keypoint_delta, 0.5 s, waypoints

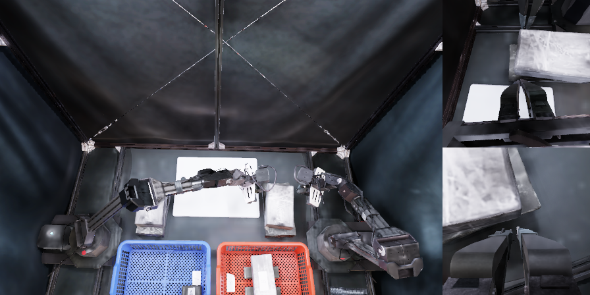R 350 1165 410, -45 87 17, 33 -2 94, 0. L 193 1184 421, 69 72 6, 10 -1 -100, 0. Camera 1255, 2 89 46, 100 -3 0

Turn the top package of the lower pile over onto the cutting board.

R479507497499500496498500496 L522495479505494492505494501
